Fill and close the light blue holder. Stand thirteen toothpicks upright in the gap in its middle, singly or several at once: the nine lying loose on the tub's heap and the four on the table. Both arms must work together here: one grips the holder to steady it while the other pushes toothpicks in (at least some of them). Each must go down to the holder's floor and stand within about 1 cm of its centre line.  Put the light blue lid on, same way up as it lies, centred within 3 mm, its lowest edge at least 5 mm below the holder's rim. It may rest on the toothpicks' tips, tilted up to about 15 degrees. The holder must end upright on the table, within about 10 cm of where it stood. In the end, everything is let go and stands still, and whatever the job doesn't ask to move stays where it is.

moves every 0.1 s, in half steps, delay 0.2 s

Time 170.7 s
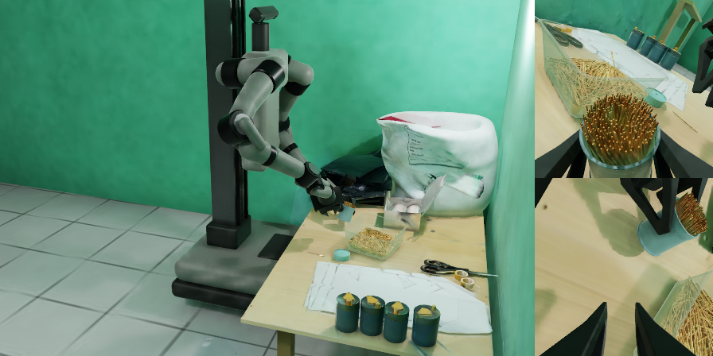C520 R553688671520583552595470512022e477595615 L572695694525505403412460476048e509634783

R473512461475470501500
R471512462475470501500
R472510465477468500500
R474510465477468500500
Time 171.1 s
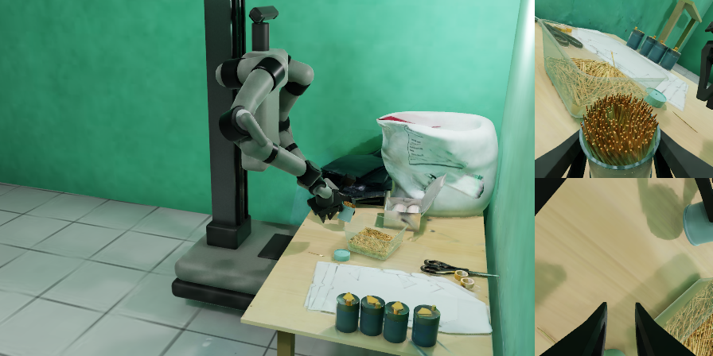C520 R547691665510591540589474538022e478592614 L572695694525505403412460476048e509634783

R473510461475470501500
R470510460475470501500
R471510462477468500500
R474510463477468500500
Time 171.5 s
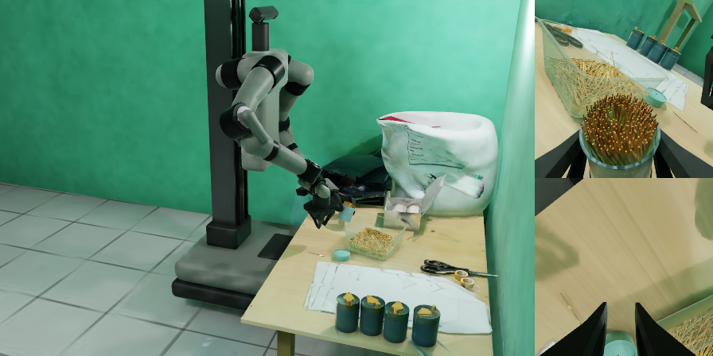C520 R542694658504597525578482560022e479590614 L572695694525505403412460476048e509634783

R474510465477470500500
R476514468477472500500
R480516473481476501500
R486512484487482500500
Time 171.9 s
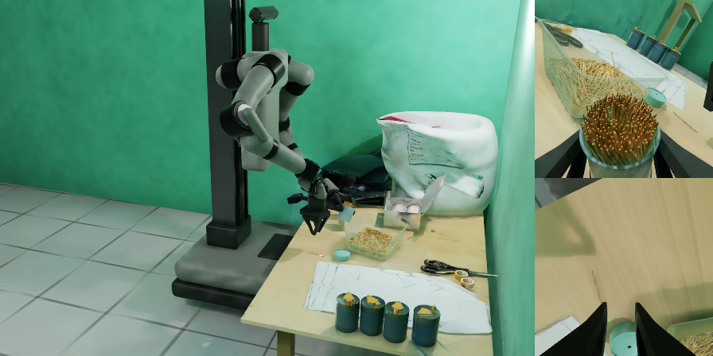C520 R538697651501600508563493578022e479589614 L572695694525505403412460476048e509634783

R492512490492490501500
R496514501496494501500
R496516506
R493516505
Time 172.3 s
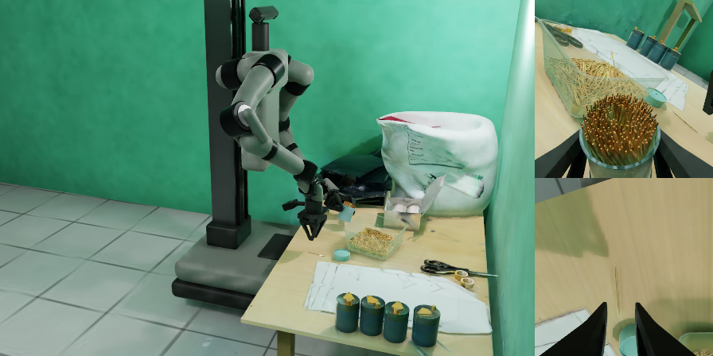C520 R537699648501600501556498583022e479590614 L572695694525505403412460476048e509634783

R491518505499496503500
R493516505
R496510506
R495504504
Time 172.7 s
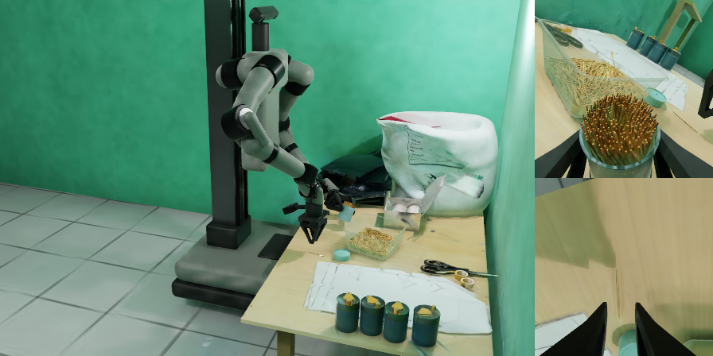C520 R537702648501600500555499584022e480592615 L572695694525505403412460476048e509634783

R495502504
R495502504
R495502504
R495502504
R497500503
hold
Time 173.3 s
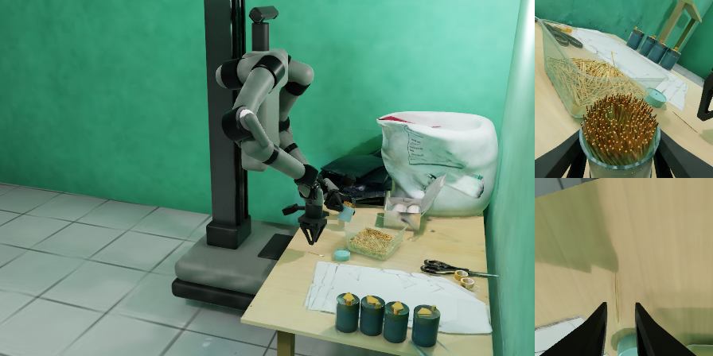C520 R536703648500600500554500584022e480593615 L572695694525505403412460476048e509634783

hold
R493512498500496500500
R488522496
R491518499
R499514504
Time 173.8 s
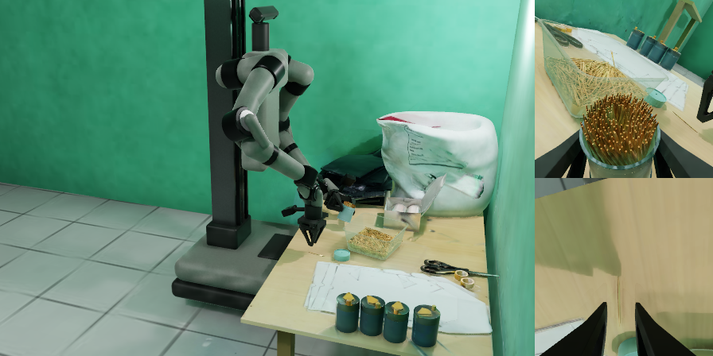C520 R535705647500600499553501585022e480594615 L572695694525505403412460476048e509634783

R506514504
R501514504
R503508501
R506506500
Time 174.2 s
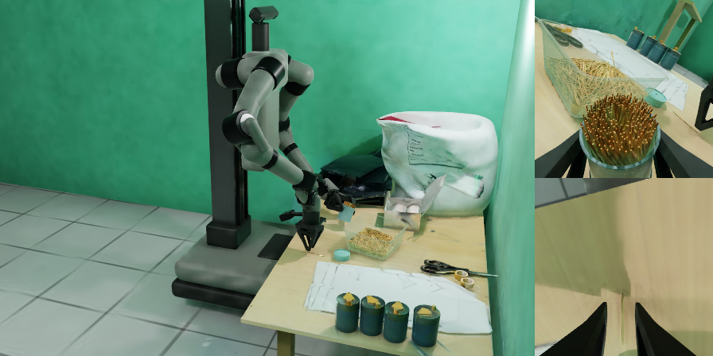C520 R534709648499600500553501585022e480596616 L572695694525505403412460476048e509634783

R506506500
R506506500
R504506501
R506506500
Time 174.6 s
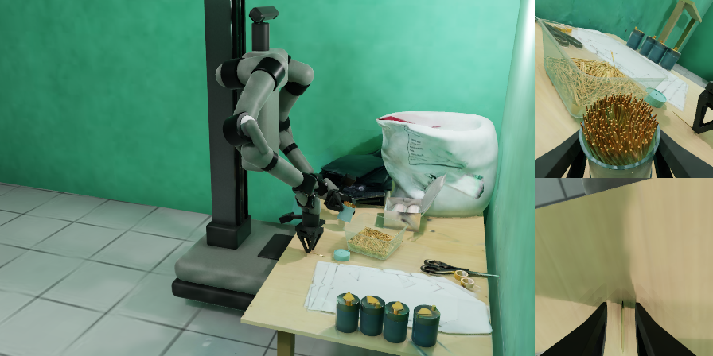C520 R534711648499600500553501585022e480597617 L572695694525505403412460476048e509634783

R504506501
R504502501
R506502500
R504502501
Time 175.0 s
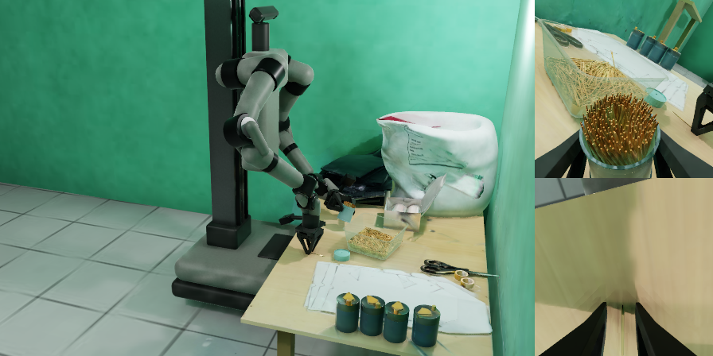C520 R534711648499600500552501585023e481598617 L572695694525505403412460476048e509634783

R504502501
R504502501
R504502501
R504502501
R504502501
R504502501
R504502501
R504502501
R504502501
R504502501
R504502501499500498495
R504502501501500497495
R504500501502500499492
R505500502502500499492
R506498504501502497493
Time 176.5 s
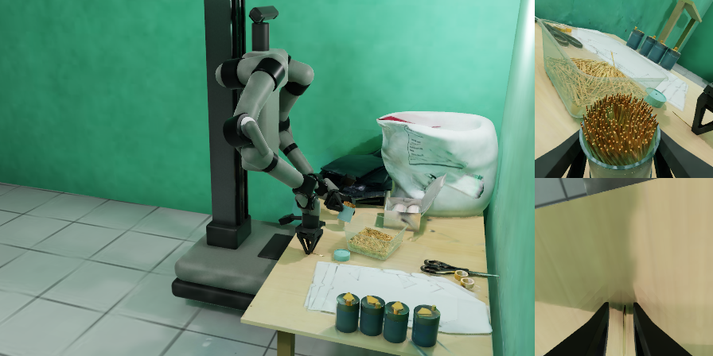C520 R534711647499600500551501586017e481598617 L572695693525505403412460476048e509634783

R506496500501502497495
R505496502501502497495
R506496504501502497495
R506496506
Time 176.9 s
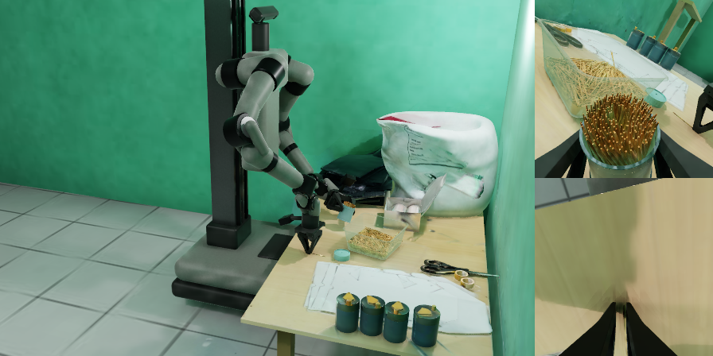C520 R533711646498600499552502586004e480598617 L572695693525505403412460476048e509634783

R509498507
R509498507
R509498507
R510478509503504497500
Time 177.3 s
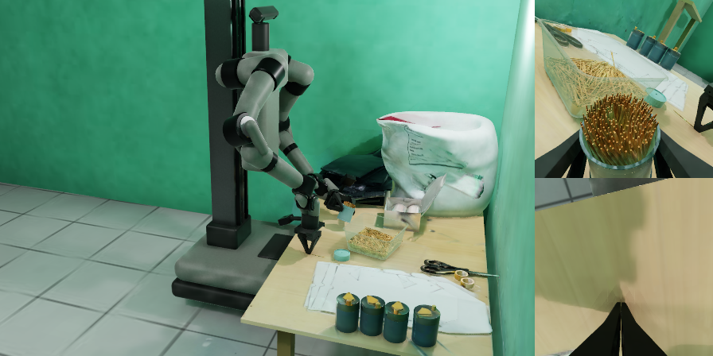C520 R534711647499600499552501585001e480596616 L572695693525505403412460476048e509634783

R510458511506506498500
R512448517513514500500
R520452503513524502500
R527458509516530503500
R534462517519532499500
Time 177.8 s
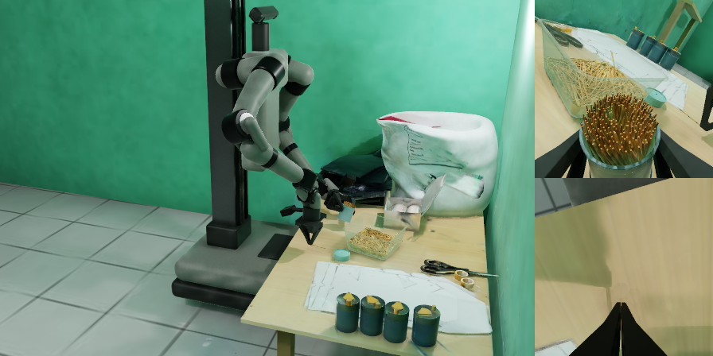C520 R536703653499599512562491578001e480594615 L572695693525505403412460476048e509634783

R532464518519532499500
R528466519520530501500
R532466523522530501500
R532466523521532499500
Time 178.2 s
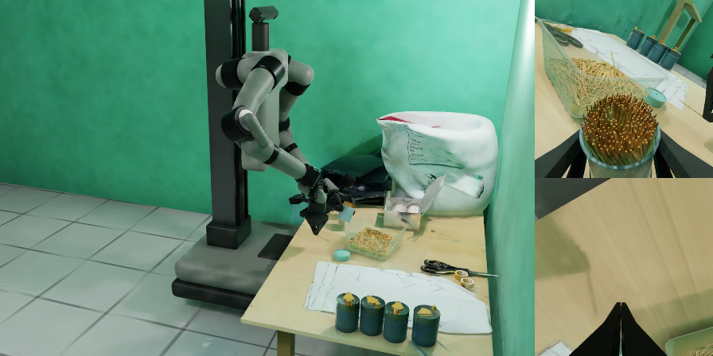C520 R541697660501596527577482561001e479592615 L572695693525505403412460476048e509634783

R532466523521532499500
R528466524522532501500
R528468524522532503500
R526468525523532500500
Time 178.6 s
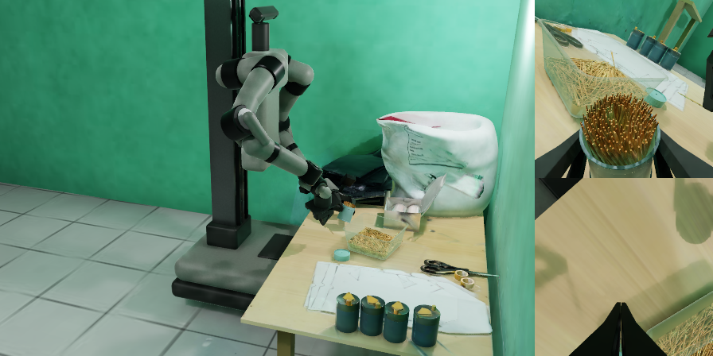C520 R547691665508592539587475542001e479592614 L572695693525505403412460476048e509634783

R528468524523532500500
R524470525522532503500
R529470526522532501500
R529470526522532501500
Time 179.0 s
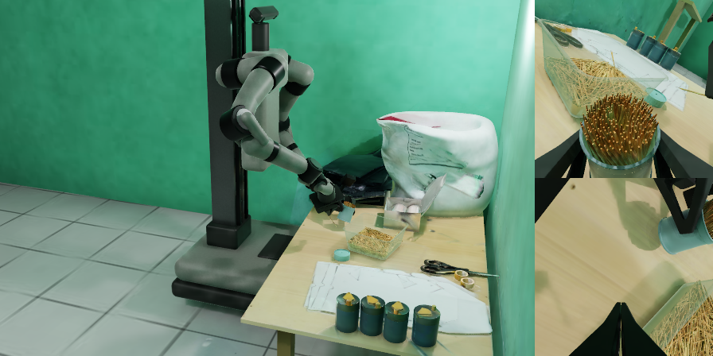C520 R553684673519583553594470514001e478593614 L572695693525505403412460476048e509634783

R527470526522532503500
R528470530522532503500
R531470531523532500500
R531472531523532500500
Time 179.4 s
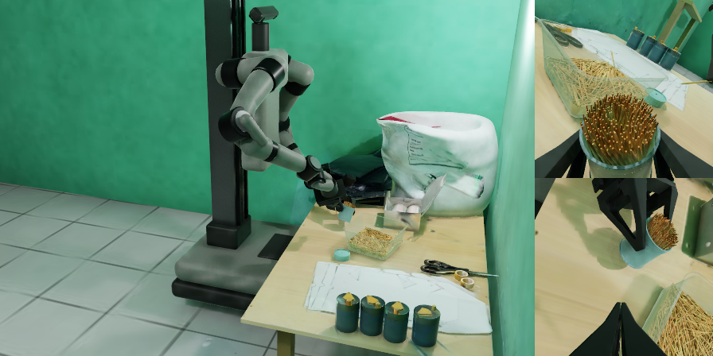C520 R558680678528575559595471491001e477594615 L572695693525505403412460476048e509634783

R532472535524532502500
R533470537524532502500
R533470539523530500500
R531472540523530500500
